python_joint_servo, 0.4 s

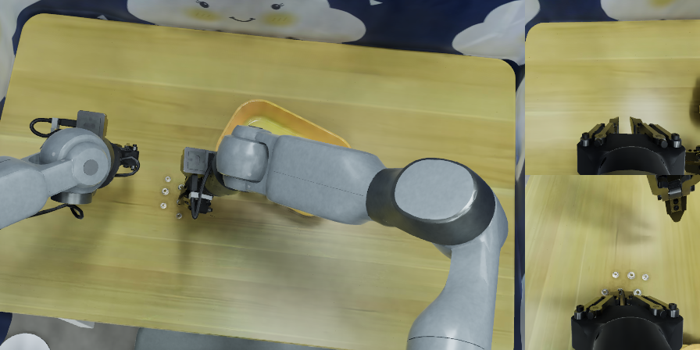R joints 18 82 -94 71 64 -22 -25, 450 149 18, -4 43 -90, 100 9 1, 8. L joints -16 -34 78 -99 -121 22 -46, 514 251 92, 42 -1 -91, 0 -100 0, 20. Camera 114 -41 1333, 29 3 -96, 11 -99 0
right.servo_j([0.319, 1.427, -1.645, 1.231, 1.125, -0.392, -0.429])
right.gripper.move(0.008)
left.servo_j([-0.282, -0.594, 1.359, -1.730, -2.117, 0.392, -0.803])
left.gripper.move(0.020)

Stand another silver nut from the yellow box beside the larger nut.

right.servo_j([0.305, 1.430, -1.641, 1.206, 1.121, -0.386, -0.446])
right.gripper.move(0.021)
left.gripper.move(0.021)
